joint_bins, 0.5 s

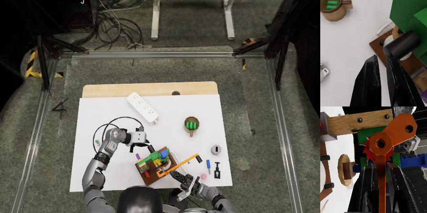R joints -7 -46 47 20 -71 -28 -64, 177 -90 155, 52 85 9, 6 -14 99, 12. L joints -55 36 -40 28 -11 9 -70, 308 19 167, -7 -76 -65, -99 10 -1, 9. Camera 65 -42 1196, 38 0 -92, -3 -100 -1

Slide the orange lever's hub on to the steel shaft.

120 133 128 132 132 125 135 0 128 128 128 128 128 128 128 26
